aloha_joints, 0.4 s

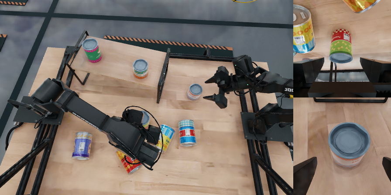R joints -51 61 20 -11 -28 -32, 144 -236 75, 12 71 -69, 99 -17 0, 79. L joints -22 124 100 -74 -38 -105, -54 59 105, 61 -14 -78, 19 98 -2, 79. Camera -283 20 810, 45 2 -89, 7 -100 2
[-0.376, 2.159, 1.748, -1.288, -0.664, -1.829, 0.99, -0.882, 1.069, 0.353, -0.194, -0.484, -0.551, 0.99]

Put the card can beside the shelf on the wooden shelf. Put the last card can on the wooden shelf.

[-0.376, 2.173, 1.750, -1.281, -0.674, -1.820, 0.99, -0.879, 1.086, 0.342, -0.165, -0.481, -0.547, 1.00]
